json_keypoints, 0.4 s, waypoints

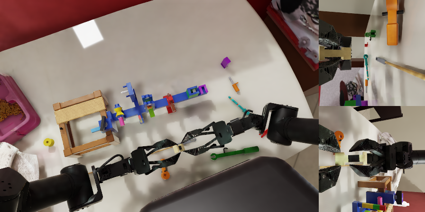R 198 -77 84, 0 97 -26, 100 0 0, 25. L 197 -47 109, -1 -97 -26, 100 -1 0, 28. Camera 168 29 942, 23 -8 -97, -33 -94 0
{"right": {"points": [197.3, -192.8, 115.7, 175.1, -76.8, 84.4, 220.5, -77.0, 84.3]}, "left": {"points": [197.8, 69.0, 140.0, 220.7, -47.0, 108.7, 173.0, -46.7, 108.8]}}

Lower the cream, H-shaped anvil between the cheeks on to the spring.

{"right": {"points": [197.7, -193.3, 118.1, 188.1, -77.5, 86.6, 208.1, -77.5, 86.6]}, "left": {"points": [199.1, 123.5, 163.9, 222.9, 7.7, 131.8, 174.2, 7.9, 132.0]}}
